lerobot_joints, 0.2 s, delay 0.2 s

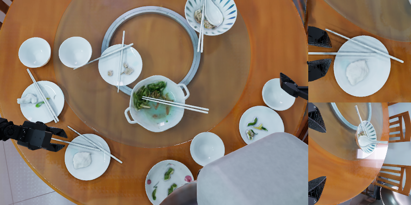R joints 18 -7 -29 -152 18 70 61, 377 -343 215, 79 21 -58, 26 -97 0, 92. L joints 76 105 25 -73 15 -43 -43, 265 442 32, -16 -42 -90, -93 37 0, 23. Camera 169 123 1002, 19 -3 -98, -14 -99 0
{"right_j1.pos": 18.4, "right_j2.pos": -6.5, "right_j3.pos": -28.5, "right_j4.pos": -152.3, "right_j5.pos": 18.1, "right_j6.pos": 69.5, "right_j7.pos": 60.5, "right_grip.pos": 100, "left_j1.pos": 76.3, "left_j2.pos": 105.0, "left_j3.pos": 24.9, "left_j4.pos": -72.6, "left_j5.pos": 15.0, "left_j6.pos": -42.5, "left_j7.pos": -42.5, "left_grip.pos": 25}

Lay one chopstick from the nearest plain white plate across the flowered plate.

{"right_j1.pos": 18.4, "right_j2.pos": -6.5, "right_j3.pos": -28.5, "right_j4.pos": -152.3, "right_j5.pos": 18.1, "right_j6.pos": 69.5, "right_j7.pos": 60.5, "right_grip.pos": 100, "left_j1.pos": 77.5, "left_j2.pos": 106.0, "left_j3.pos": 24.9, "left_j4.pos": -71.8, "left_j5.pos": 15.4, "left_j6.pos": -42.9, "left_j7.pos": -41.9, "left_grip.pos": 0}
